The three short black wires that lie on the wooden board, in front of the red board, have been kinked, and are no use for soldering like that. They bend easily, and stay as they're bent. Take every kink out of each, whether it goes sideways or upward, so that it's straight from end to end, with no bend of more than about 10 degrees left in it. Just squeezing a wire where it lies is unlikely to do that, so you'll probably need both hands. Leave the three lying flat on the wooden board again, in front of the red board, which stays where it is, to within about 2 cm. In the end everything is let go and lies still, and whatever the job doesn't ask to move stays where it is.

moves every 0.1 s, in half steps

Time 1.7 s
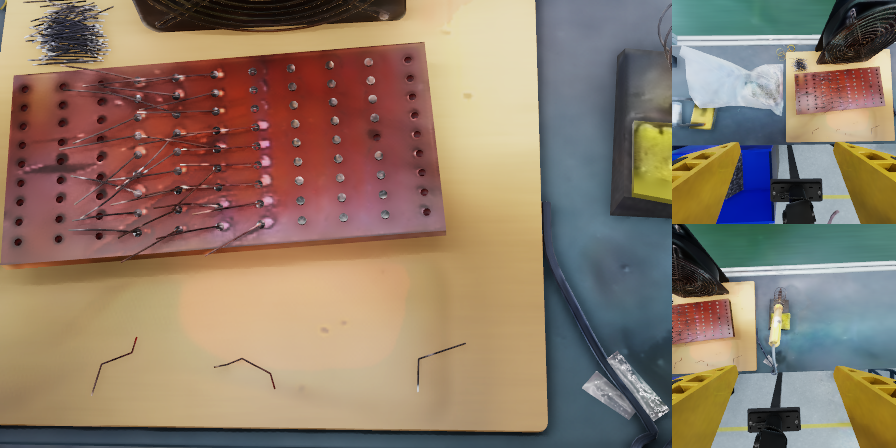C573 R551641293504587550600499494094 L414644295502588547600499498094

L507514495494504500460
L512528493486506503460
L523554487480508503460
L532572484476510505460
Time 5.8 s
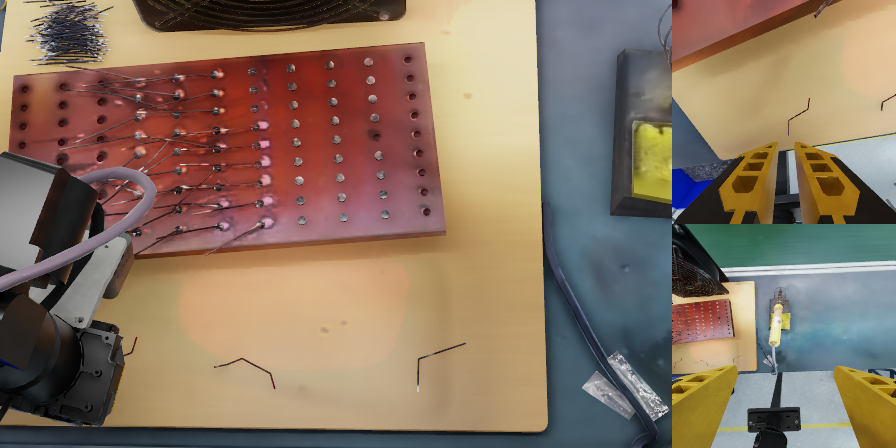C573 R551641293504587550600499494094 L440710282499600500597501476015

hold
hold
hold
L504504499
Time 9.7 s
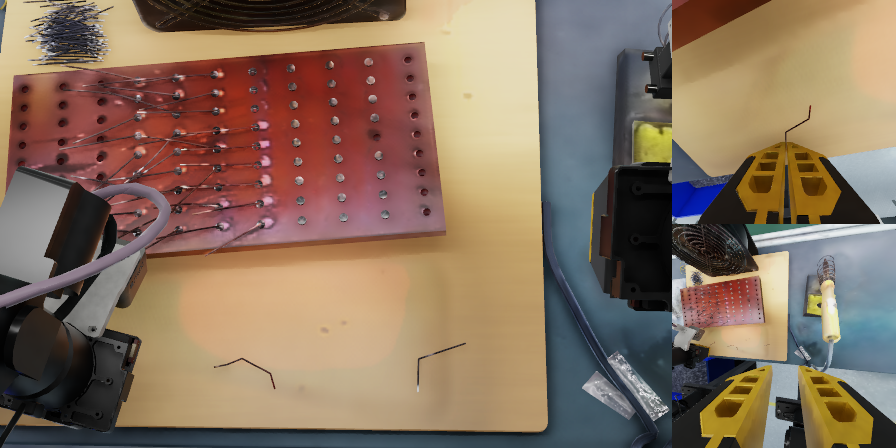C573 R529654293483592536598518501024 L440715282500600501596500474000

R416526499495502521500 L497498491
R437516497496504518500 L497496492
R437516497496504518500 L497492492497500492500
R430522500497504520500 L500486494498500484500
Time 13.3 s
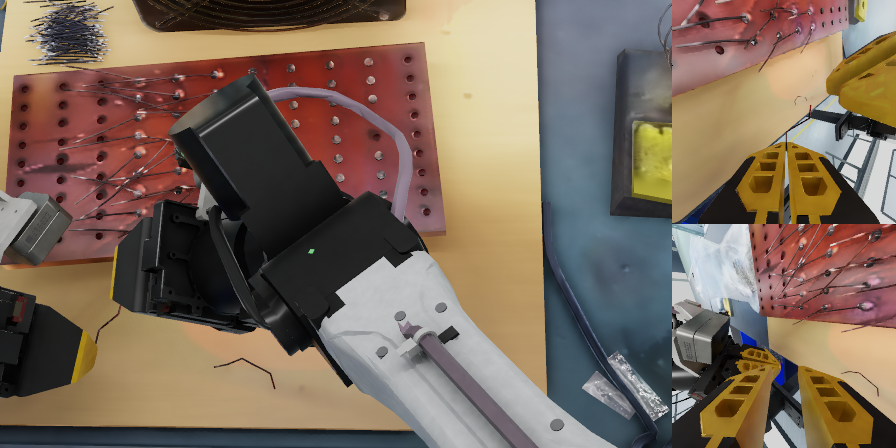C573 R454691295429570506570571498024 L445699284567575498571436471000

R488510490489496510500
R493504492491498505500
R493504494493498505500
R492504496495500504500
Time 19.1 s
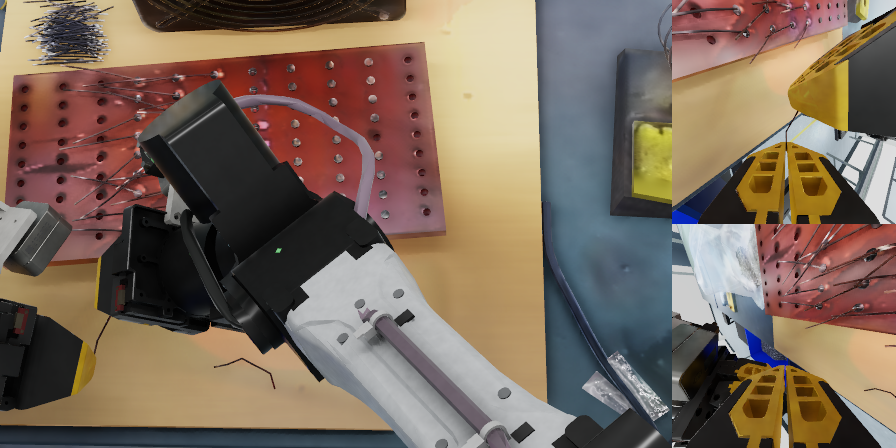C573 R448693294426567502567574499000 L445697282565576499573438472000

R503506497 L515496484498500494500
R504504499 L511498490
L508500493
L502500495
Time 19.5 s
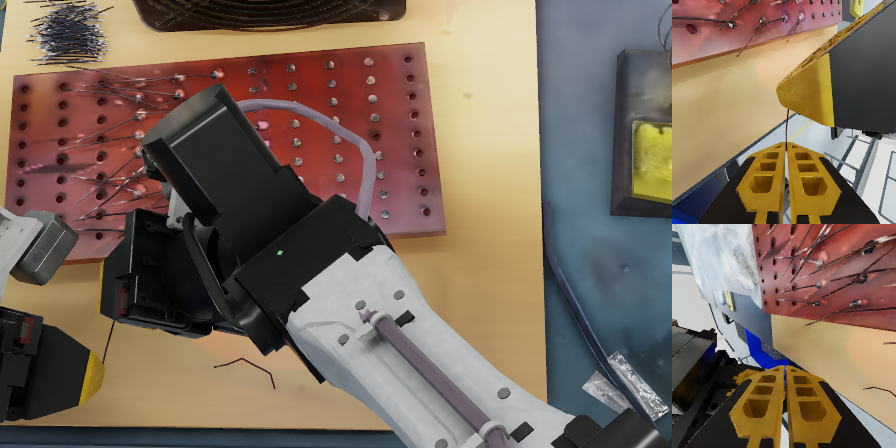C573 R448694294426567501567574499000 L447696280566575498572436473000

hold
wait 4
L499502498
L499502496
L500500496
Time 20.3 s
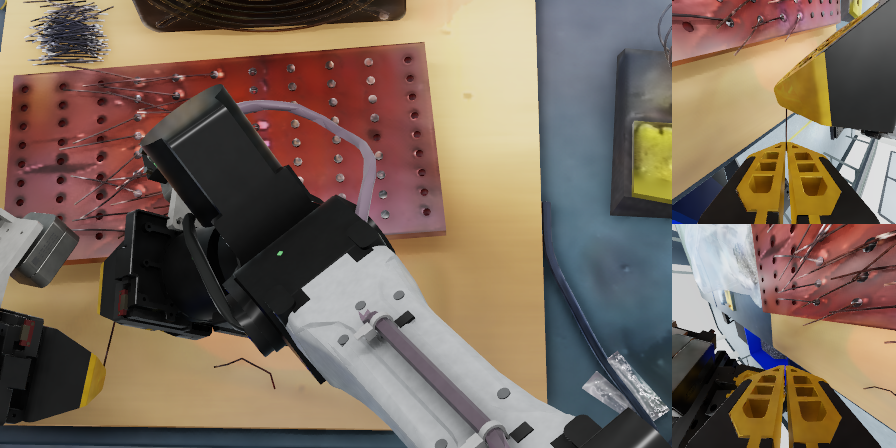C573 R448694294426567501567574499000 L447696280567575498572436473000

L500500494
L500502494
L498504490
L497504486
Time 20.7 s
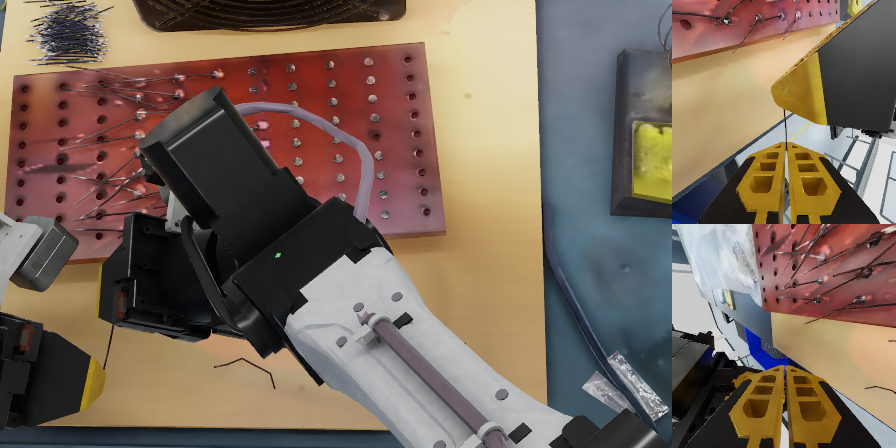C573 R447694293426567500567574499000 L447696279567575499572436472000

L496506482
R501498504 L495508481
R501498504 L493508481
R502498506 L492508479
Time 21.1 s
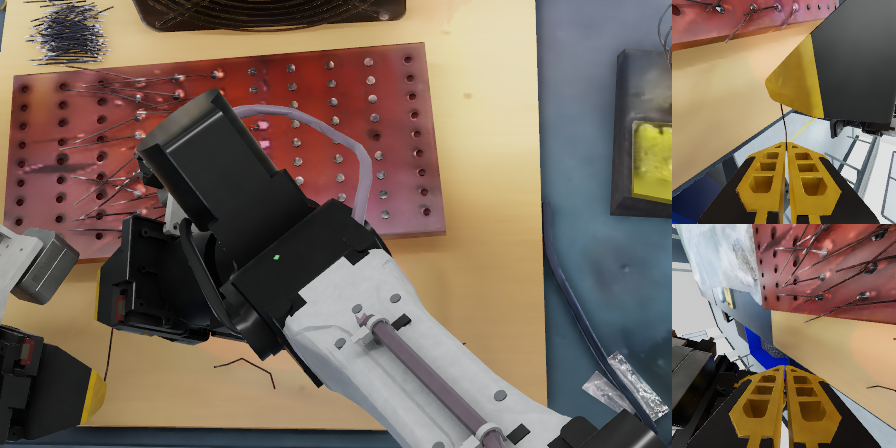C573 R447694293426567499567574499000 L447696277567574499571436472000

R502498506 L492508477
R502498506 L493508481
R500496504 L492506490
R497494499 L492502503
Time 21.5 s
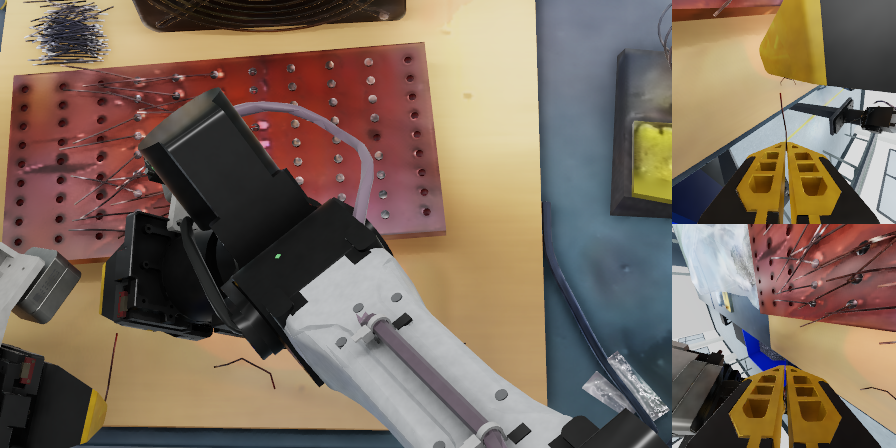C573 R448695294427569502568573499000 L447697274567574497571435473000

R497494497 L491502503
R497494497 L492502503
R497494497 L492502503
R497494497 L494502502
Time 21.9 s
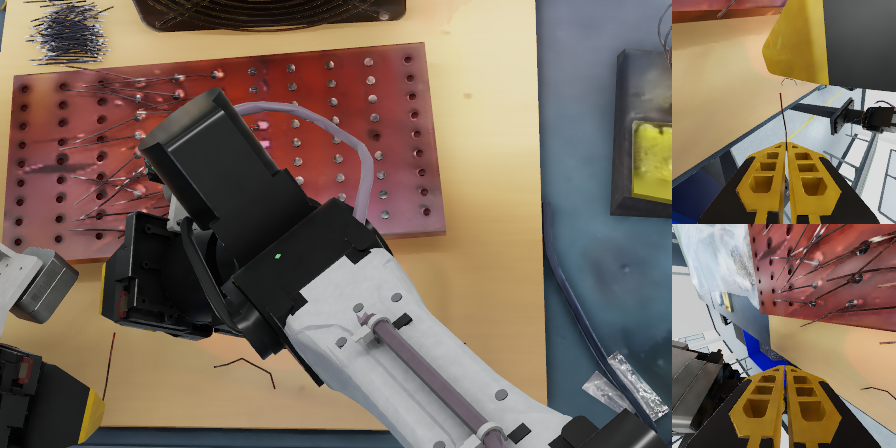C573 R448695294427568502568573499000 L447697274567574498571435473000

R497494497 L494500502
R497494499
R498496501
R498496501
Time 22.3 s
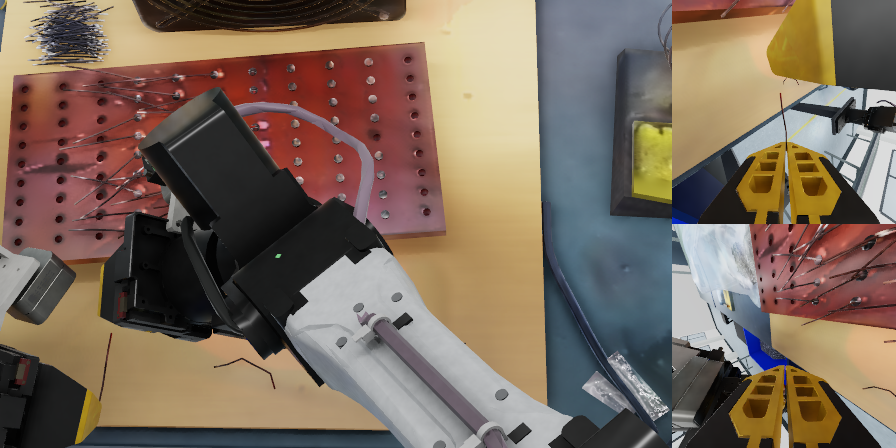C573 R448695293426568501568574499000 L446697274566575498572436472000

R498496501
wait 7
R509494501503496486515 L491500503498494511500
R517492500505492473515 L481502505496488523500
R530490502510488462511 L469510515493484534500
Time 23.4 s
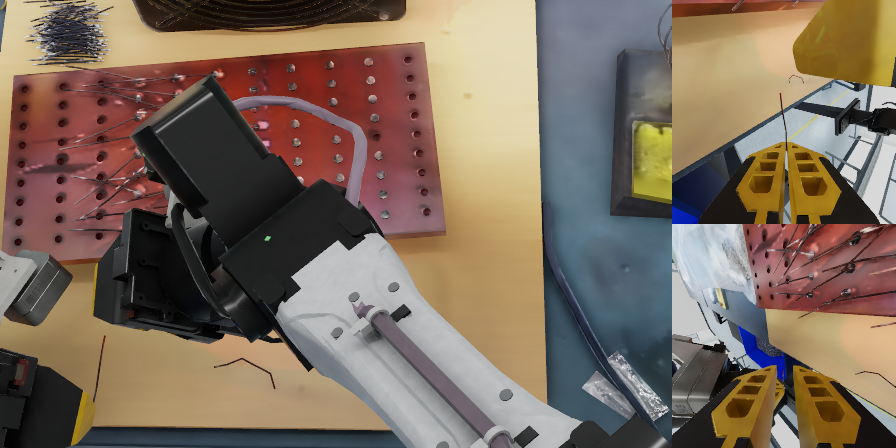C573 R450692293432574498574567497015 L445698274562579498576440476000

R541494502515484460500 L464518528494480541500
R557514492516482458500 L466536542492480541500
R566530482518480455500 L472550551492478543500
R571542472517478453500 L477558542488478543500
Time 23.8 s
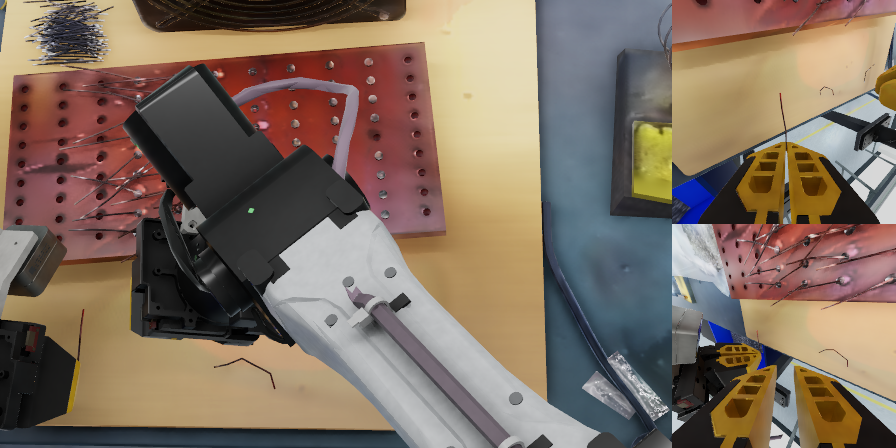C573 R459693290450586495586550503015 L440704280545589501588455483000

R570540470518478455500 L481556530486476543500
R563550464515478454500 L484548521488474543500
R561560458511478453500 L486538514492474541500
R552558462507482461500 L488528509493478532500
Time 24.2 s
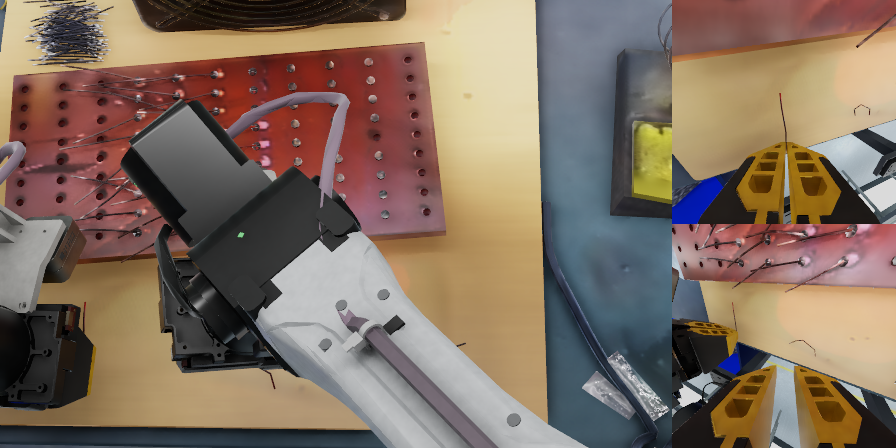C573 R466698286467594497593533513015 L439711283528596499596472493000

R545558471507484461500 L489522504496484523500
R538556475505484462500 L491518503497490514500
R532558477503484463500 L495514504499494509500
R530558478500488466500 L498512501498496507500
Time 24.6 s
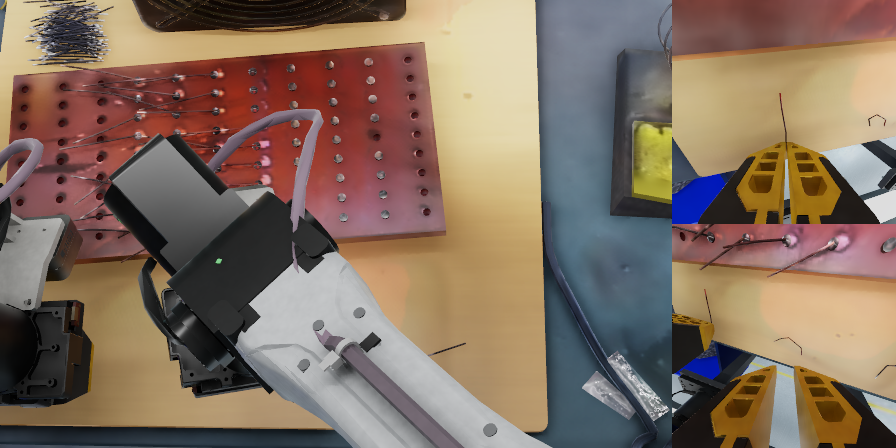C573 R468701285478598500596521519015 L438713284522598499598478498000

R527558481498488465500 L500512500
R524554483498488465500 L502510499
R519550489500488466500 L502510499
R513542495503486469500 L501508497
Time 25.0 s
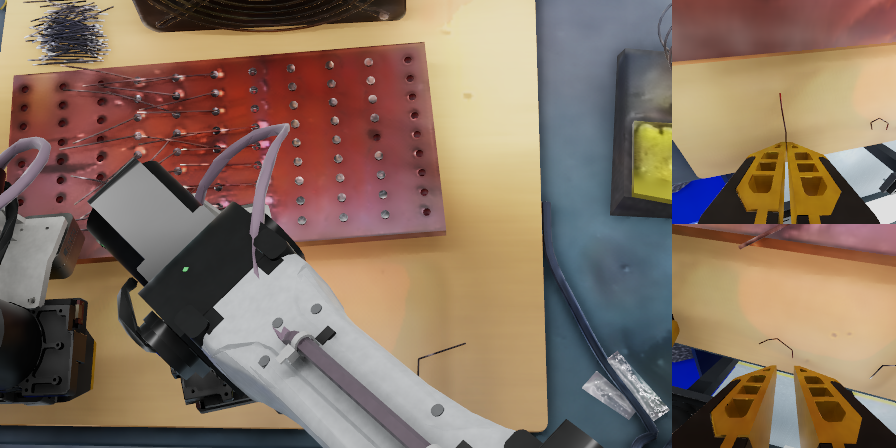C573 R470707283490600499597510522015 L438713284520598499598480498000

R513532495504488475500 L500506496
R513532495501490480500 L500504496
R512534493498492484500 L500504496
R512532491499492485500 L500504496
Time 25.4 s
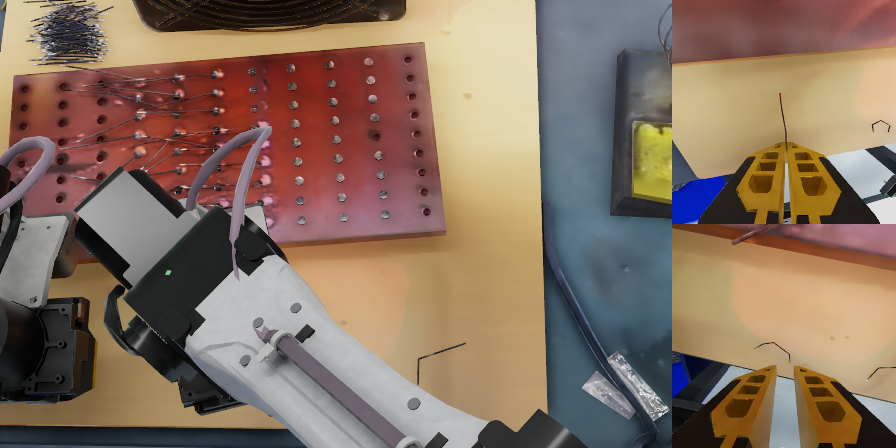C573 R470708283495600500597505524015 L438713284519598499598481499000

R512528491497494486500 L500504496
R511524490497494486500 L499502496
R511524490498492488500
R509524490498492488500
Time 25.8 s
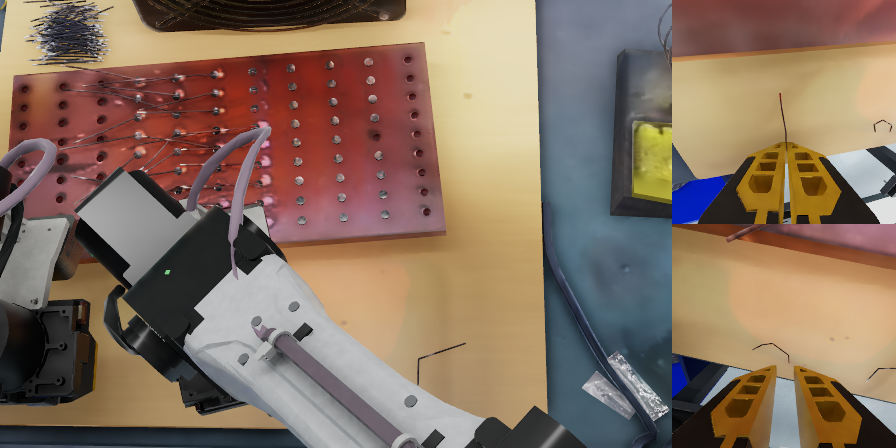C573 R471709283496600500597504524015 L438714284519598499598481499000

R511524490498494488500
R509520490498494490500
R509514495499496492500
R507508495
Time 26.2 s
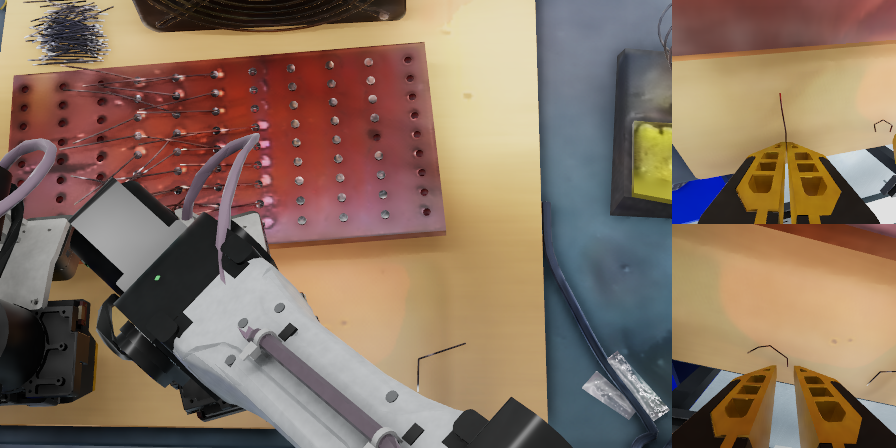C573 R471711283499600500596501526015 L438714284519598499598481499000

R505506496
R503504497
hold
hold
R501502497
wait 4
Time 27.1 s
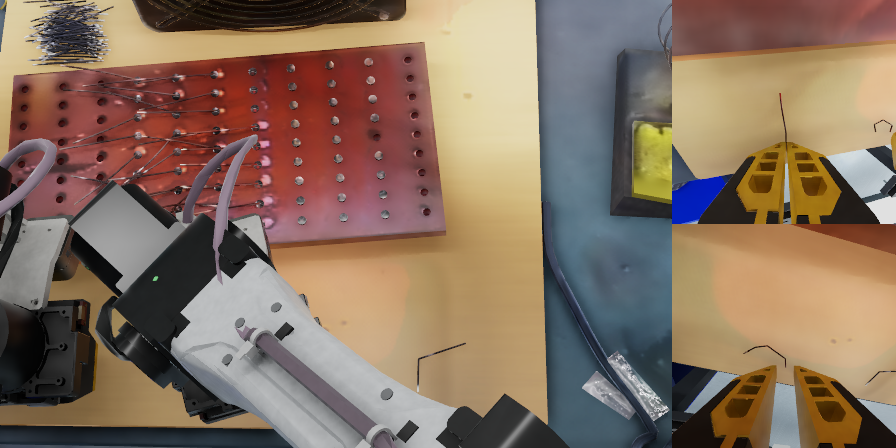C573 R471712283501600500596499527015 L438714284519598499598481499000

R501502497498502501500 L502500499499500498518
R501504497 L502500499499500498518
R501508497498506501500 L502500499499500498511
R501510497498506501500
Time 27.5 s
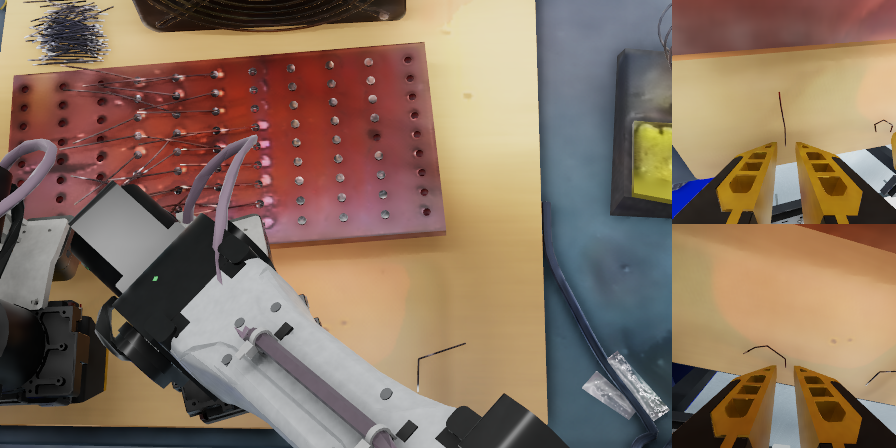C573 R472712283501600500596499527015 L438714284519598499598481499017

R503512497498508501500
R503512497498510501500
R501512497501510502500
R498510501501508502500
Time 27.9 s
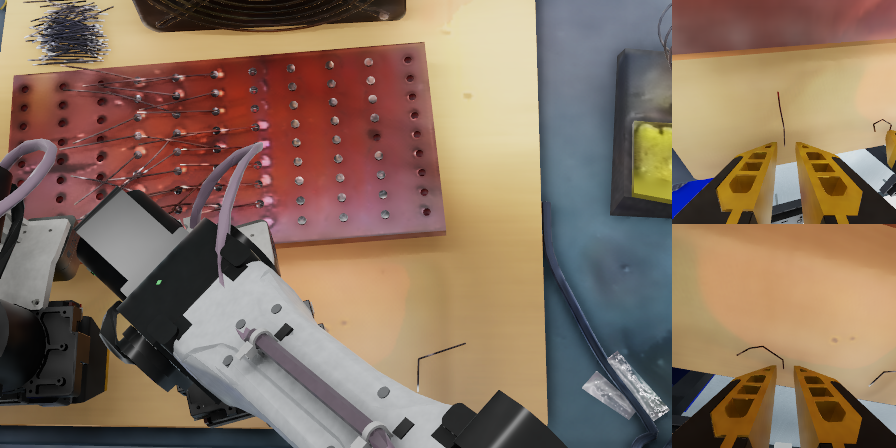C573 R472713282502600499597499525015 L438714284520598499598480499017

R501510497501506502500
R501510497
R501508497
hold
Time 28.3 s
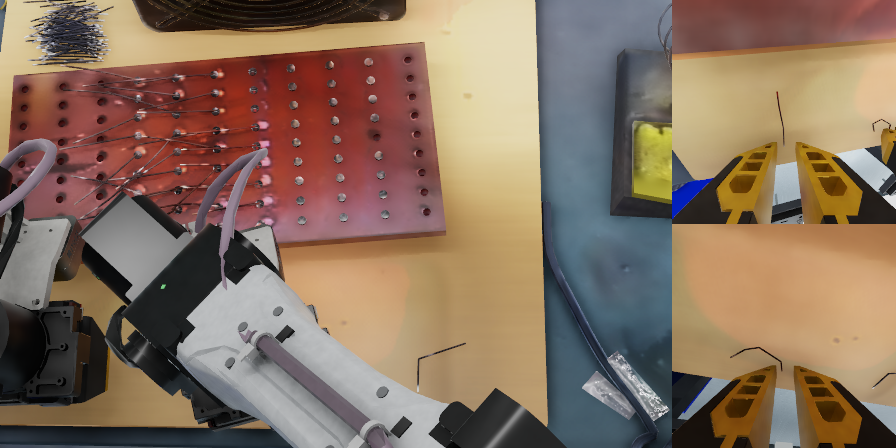C573 R473714281502600499597498525015 L438714284520598498598480499017

hold
hold
hold
hold
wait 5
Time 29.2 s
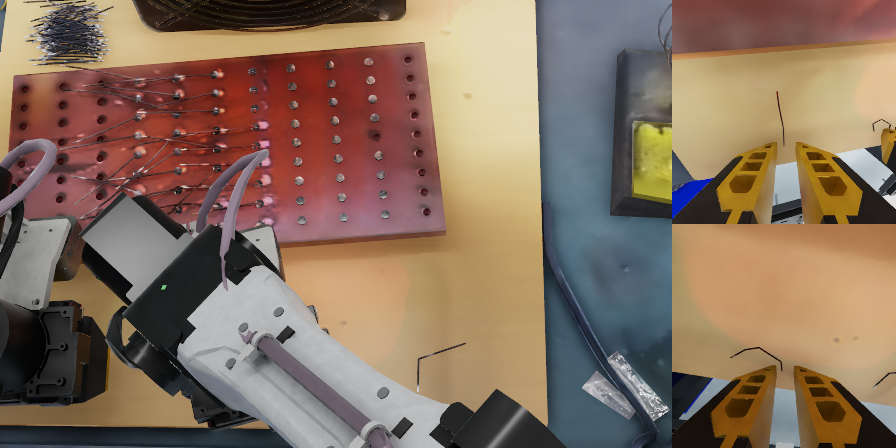C573 R473714281502600499597498524015 L438714284520598498598480499017

hold
hold
R500506500
R500510500
R500510500
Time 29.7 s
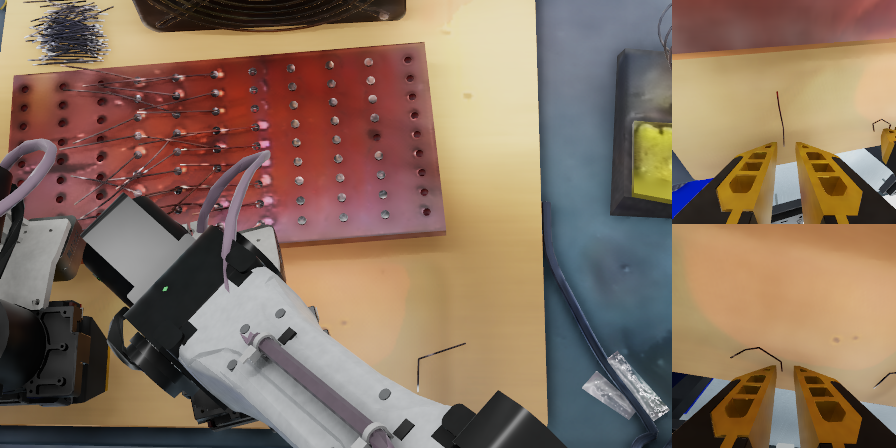C573 R473714281501600499597499524015 L438714284520598498598480499017

R499510498
R500510500
R500508500
R500508500
R500510500
R500508500
R500508500
R500510500
R500510500
R500508500
R500508500
R500508500
R498504501
R498498501
R497498503
R493500505
R493500505
R493502505
R493506505
R493508505
R493508505
R493508505
R493508505
R493508505
R493508505
R493508505
R493508505
R493508505
R493508505
R493508505
R493508505
R493508505
R493508505
R493498505
R495488504
R493488505
R492488507
R492490507
R492492507
R492496507
R492498507
R493500505
R493502505
R495506504
R495508504
R495508504
R495508504
R495508504
R495508504
R497508503
R497508503
R497508503
R496508501
R497508503
R497508503
R496508501
R496508501
R496508501
R498508501498502501485 L500500500500500500506
R498508501498502501485 L500500500501500502506
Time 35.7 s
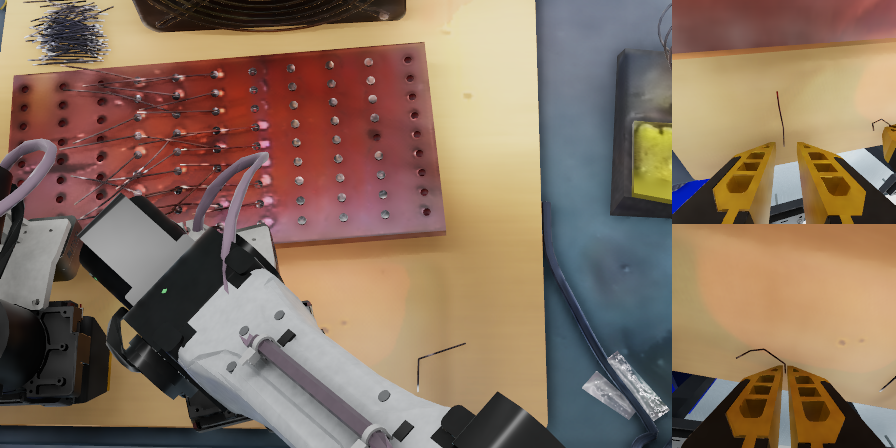C573 R471714282499600500597501523001 L438714284520598498598480499021

R504508500 L500494500
R506508500 L497488499
R506508500 L501478502500490494500
R506508500 L505466509501482487500
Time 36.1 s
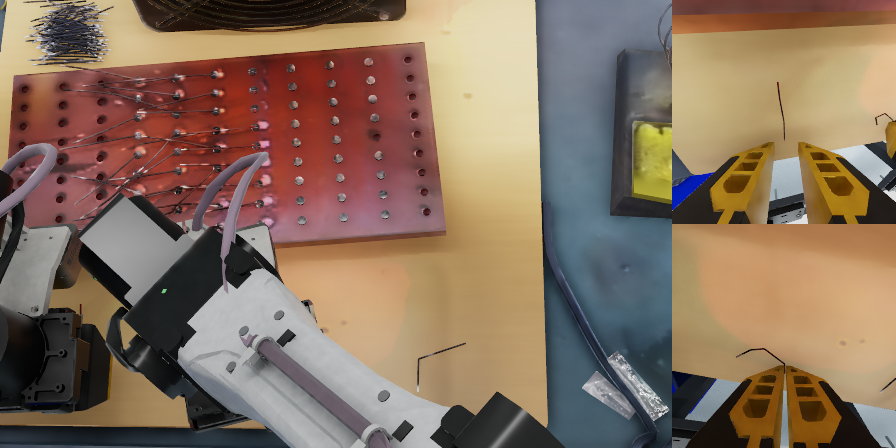C573 R471714282499600500597501523000 L438714282521598495598479501023

R507504502 L516452513503474480500
R507500502 L525440521506468476500
R505490502506490504500 L535438521507464474500
R505482502511480513500 L539438518506462475500
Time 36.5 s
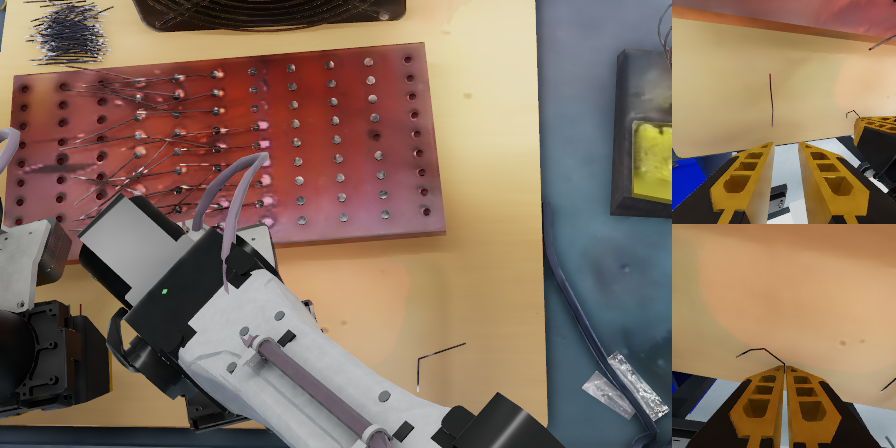C573 R471714282498600501597502524000 L441708282530595497595471514023

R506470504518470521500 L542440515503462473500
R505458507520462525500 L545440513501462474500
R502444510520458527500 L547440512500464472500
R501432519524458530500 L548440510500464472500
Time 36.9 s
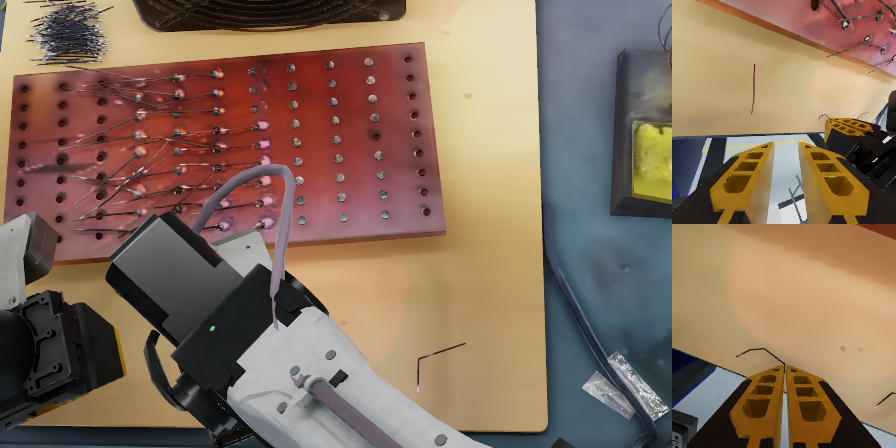C573 R472712282487599509591509540000 L446702282540592502587461530023

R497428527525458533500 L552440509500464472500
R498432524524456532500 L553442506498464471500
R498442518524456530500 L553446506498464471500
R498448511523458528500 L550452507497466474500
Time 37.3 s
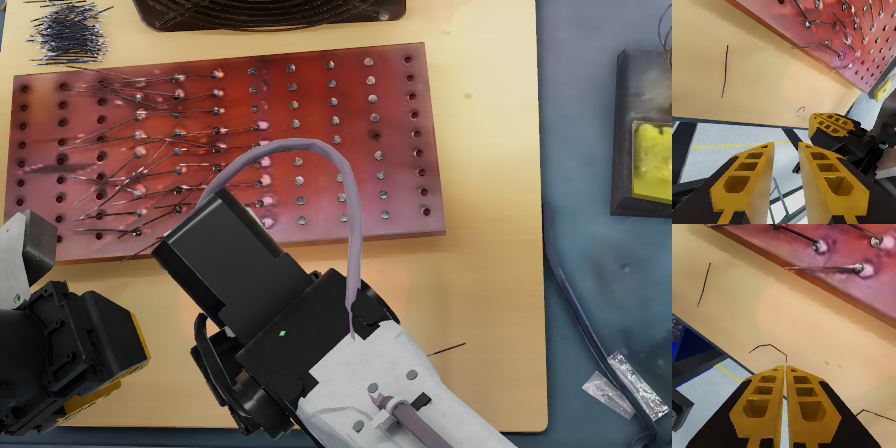C573 R471707286470594516581516557000 L453695283549586509576452544023

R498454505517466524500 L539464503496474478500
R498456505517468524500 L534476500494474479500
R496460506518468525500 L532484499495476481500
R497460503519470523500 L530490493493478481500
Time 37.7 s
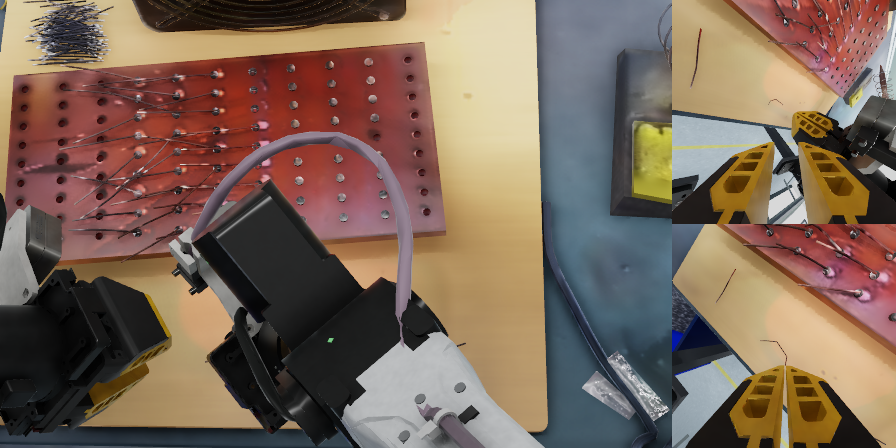C573 R471705287459590517571519568000 L457691284555582515566446552023

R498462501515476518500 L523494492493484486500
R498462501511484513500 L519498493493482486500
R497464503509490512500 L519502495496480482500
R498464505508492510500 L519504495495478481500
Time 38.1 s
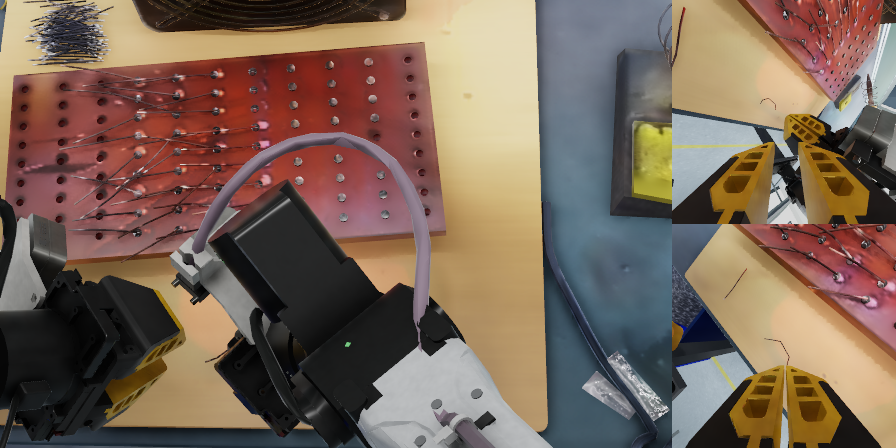C573 R471705286455588516566520573000 L460692285559579519558443558023

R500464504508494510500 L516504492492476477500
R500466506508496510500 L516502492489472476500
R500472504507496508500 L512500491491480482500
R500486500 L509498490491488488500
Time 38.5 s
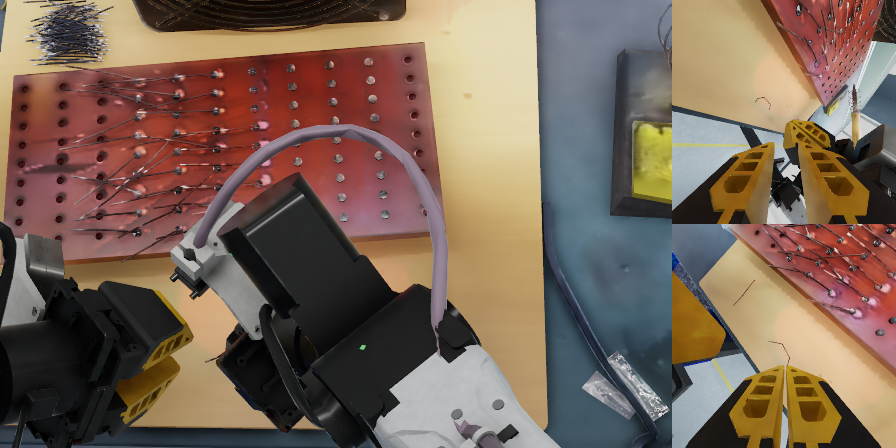C573 R471701287451585518563520575000 L461693285562574524545440566023

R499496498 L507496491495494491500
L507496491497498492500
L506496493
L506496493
